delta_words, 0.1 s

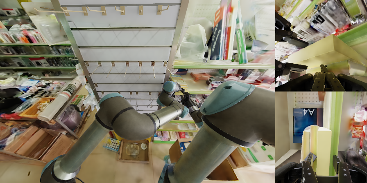R 413 580 611, -9 1 100, 0 100 -1, 46. L 394 549 658, 60 55 59, -70 0 71, 0. Camera 594, -1 67 75, 100 1 0

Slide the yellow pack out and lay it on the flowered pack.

R left 1 away 7 tipaway 0 close 1 L left 2 away 9 tipaway 0 open 1
